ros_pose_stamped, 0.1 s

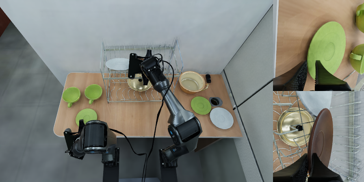R 379 -21 284, 60 1 -80, 80 -10 60, 8. L 143 306 26, 69 12 -71, 69 16 70, 16. Camera -141 29 936, 51 -1 -86, 1 -100 1
right_pose: {position: {x: 0.3790, y: -0.0214, z: 0.2838}, orientation: {x: 0.700, y: 0.639, z: 0.239, w: 0.208}}
right_gripper: {position: 0.0080}
left_pose: {position: {x: 0.1430, y: 0.3056, z: 0.0265}, orientation: {x: 0.583, y: 0.718, z: 0.287, w: 0.250}}
left_gripper: {position: 0.0156}

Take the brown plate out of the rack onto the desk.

right_pose: {position: {x: 0.3660, y: -0.0211, z: 0.3225}, orientation: {x: 0.683, y: 0.628, z: 0.288, w: 0.237}}
right_gripper: {position: 0.0000}
left_pose: {position: {x: 0.1428, y: 0.3058, z: 0.0266}, orientation: {x: 0.583, y: 0.718, z: 0.287, w: 0.250}}
left_gripper: {position: 0.0150}
